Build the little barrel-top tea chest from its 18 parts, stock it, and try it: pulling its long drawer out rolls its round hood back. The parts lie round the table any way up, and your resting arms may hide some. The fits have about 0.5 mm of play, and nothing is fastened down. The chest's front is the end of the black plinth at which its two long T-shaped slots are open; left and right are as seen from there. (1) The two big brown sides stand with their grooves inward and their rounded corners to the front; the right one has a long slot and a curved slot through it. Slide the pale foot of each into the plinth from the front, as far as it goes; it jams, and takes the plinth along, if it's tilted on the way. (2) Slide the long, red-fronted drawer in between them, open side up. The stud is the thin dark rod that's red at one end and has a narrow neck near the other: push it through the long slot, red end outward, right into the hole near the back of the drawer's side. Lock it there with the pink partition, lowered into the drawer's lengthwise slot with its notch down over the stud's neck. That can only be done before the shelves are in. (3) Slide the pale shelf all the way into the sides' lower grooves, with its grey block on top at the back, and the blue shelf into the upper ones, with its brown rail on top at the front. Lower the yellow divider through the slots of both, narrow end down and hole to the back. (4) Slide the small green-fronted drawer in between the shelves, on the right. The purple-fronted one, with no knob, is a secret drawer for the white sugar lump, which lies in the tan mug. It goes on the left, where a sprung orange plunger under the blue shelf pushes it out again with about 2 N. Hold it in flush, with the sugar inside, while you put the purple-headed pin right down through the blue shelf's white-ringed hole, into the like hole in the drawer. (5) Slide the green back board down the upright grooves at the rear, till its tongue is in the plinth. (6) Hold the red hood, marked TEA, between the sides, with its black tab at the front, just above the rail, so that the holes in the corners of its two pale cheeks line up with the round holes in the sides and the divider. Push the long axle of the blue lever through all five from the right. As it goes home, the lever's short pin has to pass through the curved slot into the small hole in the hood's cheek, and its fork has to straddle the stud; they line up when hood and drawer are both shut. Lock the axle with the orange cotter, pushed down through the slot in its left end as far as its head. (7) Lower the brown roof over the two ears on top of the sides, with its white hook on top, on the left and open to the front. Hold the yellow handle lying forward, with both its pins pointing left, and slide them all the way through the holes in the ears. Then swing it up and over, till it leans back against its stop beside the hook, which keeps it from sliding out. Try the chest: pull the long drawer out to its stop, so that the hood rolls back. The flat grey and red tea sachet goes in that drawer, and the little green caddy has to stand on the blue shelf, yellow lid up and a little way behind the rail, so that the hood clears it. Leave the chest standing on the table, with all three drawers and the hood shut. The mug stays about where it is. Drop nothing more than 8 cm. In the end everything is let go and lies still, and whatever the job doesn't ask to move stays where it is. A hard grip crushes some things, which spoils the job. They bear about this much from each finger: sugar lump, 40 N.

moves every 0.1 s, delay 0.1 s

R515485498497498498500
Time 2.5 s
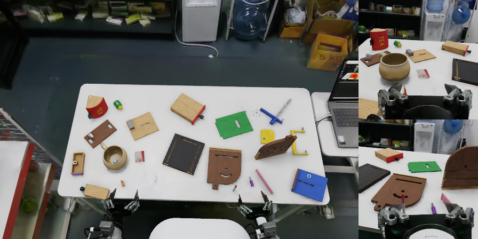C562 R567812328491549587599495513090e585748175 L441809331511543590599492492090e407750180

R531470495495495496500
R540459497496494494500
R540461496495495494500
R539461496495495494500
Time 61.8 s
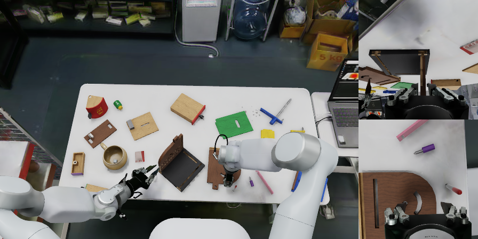C562 R546832347499600502490502401073e579677315 L472812355558550564426500567020e376701293

R499503500
R499502501
R501503501
R500503501
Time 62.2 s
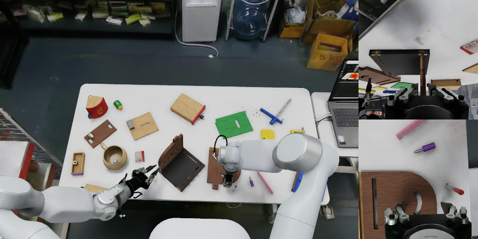C562 R546833347499600502489502401073e580679315 L472812355558550564426500567020e376701293

R500502501
hold
R500500500500500501460
R500500500500500501460
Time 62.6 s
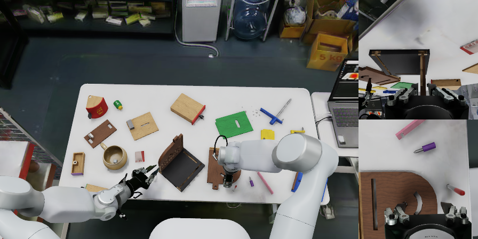C562 R546834348499600502489502401069e580679316 L472812355558550564426500567020e376701293

R501500499500500500460
R501500499500500500460
R501500499500500500460
hold
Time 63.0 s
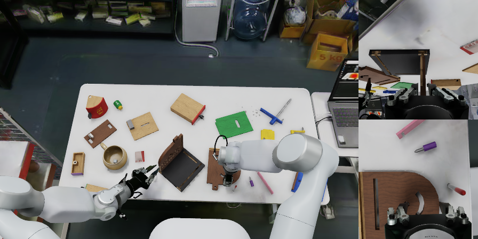C562 R545834348498600502489502401065e580679315 L472812355558550564426500567020e376701293

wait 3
R500500500500500500514
R500500500500500500505
hold
hold
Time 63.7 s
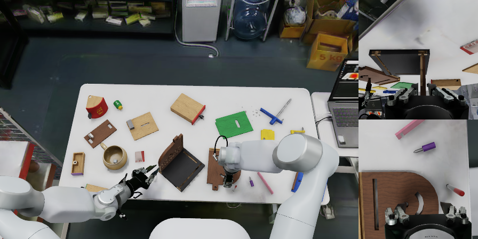C562 R546834347498600502489502401071e580679315 L472812355558550564426500567020e376701293

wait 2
R500499501
R500497501
R500498501
R499500501
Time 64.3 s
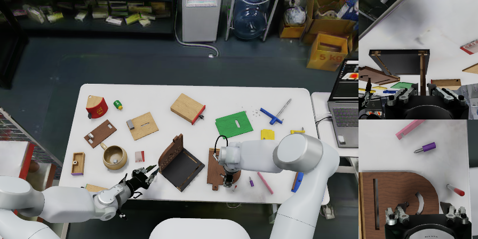C562 R546833347498600502489502401070e580679315 L472812355558550564426500567020e376701293

R499502500
R499502500
R499502499
Re504503499
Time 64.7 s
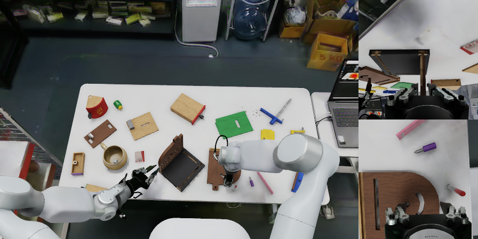C562 R546833348498600502489502401070e581679315 L472812355558550564426500567020e376701293

R499501500500500500460
R499501500500500500460
R499500500500500500460
R499500500500500500460
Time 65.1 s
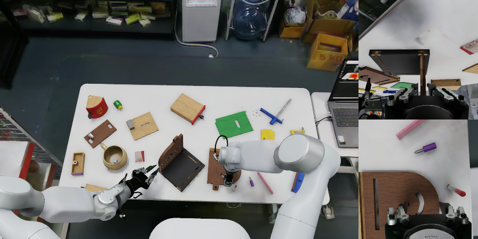C562 R546834348499600502489502401065e581680315 L472812355558550564426500567020e376701293

R499500500500500500460
hold
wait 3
R499500500500500500514
R499500499500500500505
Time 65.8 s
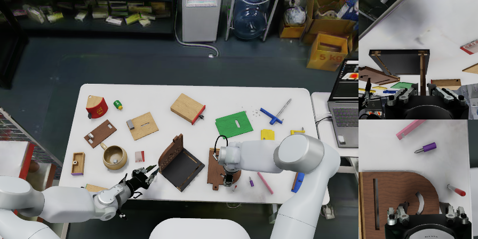C562 R546834348499600502489502401065e581680315 L472812355558550564426500567020e376701293

R500500499
R500500500
hold
hold
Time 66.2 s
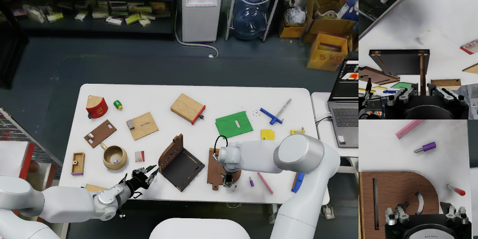C562 R546834348499600502489502401070e581680315 L472812355558550564426500567020e376701293

R501498501
R501496501
R501498501
hold
R502502500
R502502500
R501502500
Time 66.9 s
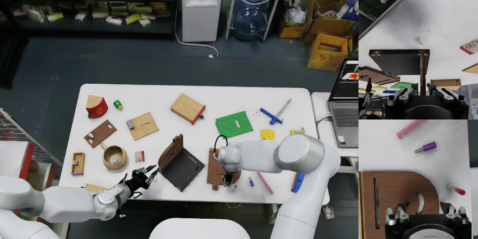C562 R545833348499600502489502401070e581680315 L472812355558550564426500567020e376701293

hold
R502501501500500500460
R501500501500500500460
R501500500500500500460
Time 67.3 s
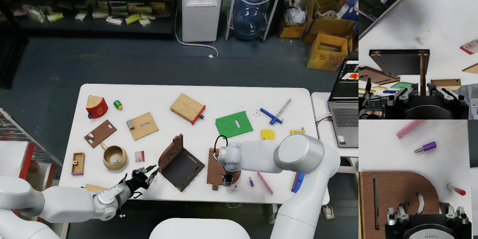C562 R545834348498600502489502401065e581680315 L472812355558550564426500567020e376701293

R502500500500500500460
R501500500500500500460
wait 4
R501494500
R501488500
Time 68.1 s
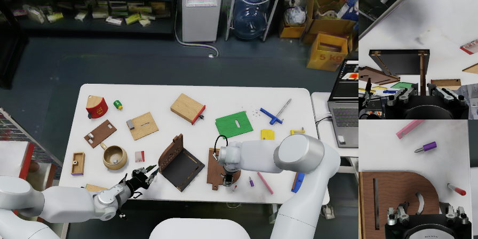C562 R546833347498600502489502401065e581679315 L472812355558550564426500567020e376701293

R500484502
R499484502
R497485502500503501490 L485497503500498501510
R495487502499507501490 L470494505499496503510
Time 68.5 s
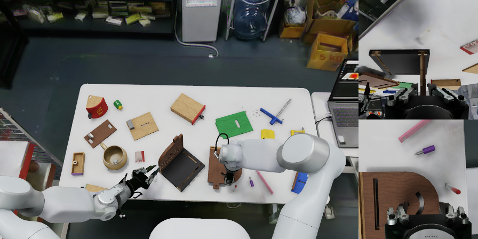C562 R546828347498600502487501401065e583676313 L470812355557550565425500566023e374700291

R492487503499508501490 L463493507499494503507
R492490504499504501490 L479494504500496501500
R493493504499505502490 L479494503500497502500
R494495504499507502490 L472493503499496503500
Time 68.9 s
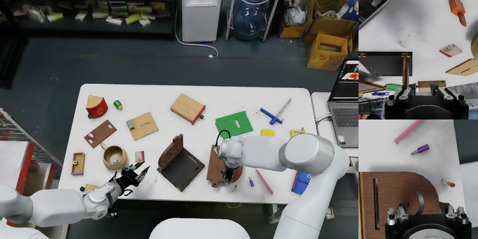C562 R545825348497600499478499402065e583674313 L459810357551553567421498562030e369697283

R493495504500508501490e494496501 L464490505500494502500e484494469
R494497503500505501490e491495502 L478493503500496501500e489498478
R496497504500504500490 L478493503500496501500
R496496504499507501490 L474489503500495501500
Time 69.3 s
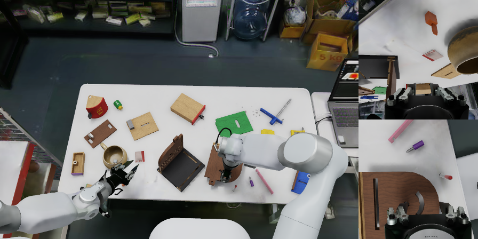C562 R543824348496600498469497405065e582673313 L447807359545555570417496556030e365695274

R493496505499508501490 L465489503499493501500
R494497503499505501490e493497502 L479493501499496501500
R494498503499504501490e492496502 L478492500500496501500
R495497503499506500490 L472490498500494500500
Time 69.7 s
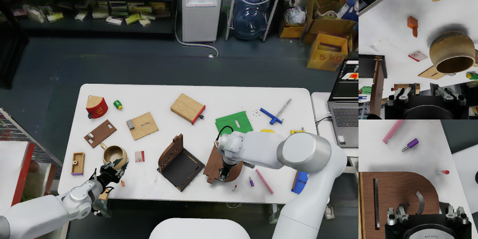C562 R542823349494600497462495408065e581673313 L437804360539557572414495551030e361694265

R494496504499508501490 L464490498499492500500
R493497503500505501490 L480493499500496500500
R495498504500505501490e493496501 L480491499500495500500
R493498502499507502490e491496502 L472491495499493499500
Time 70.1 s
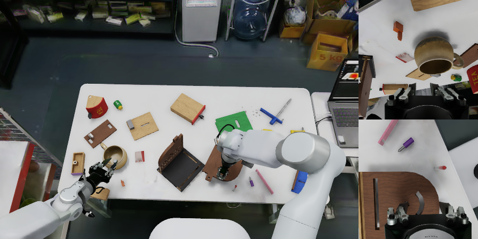C562 R540822349493600496454493412065e581673313 L425802359532558575410495543030e358695252

R495496504499507501490 L465488496500491499500
R497497505500504500490 L479491499500495499500
R496497505500505500490 L481491497500494498500
R492497503499507501490 L472491493499492498500
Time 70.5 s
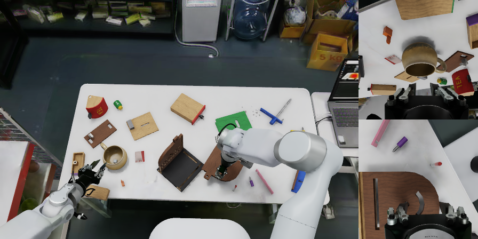C562 R539822350492600495445491417065e579672314 L413799356525559577406497533030e357700236

R491497503499508502490e493497502 L466491490499490497500
R494498502499505501490e491496502 L479491496501494498500
R497497504499505500490 L481494492500492496500
R495496505499508501490 L476497484498489494500
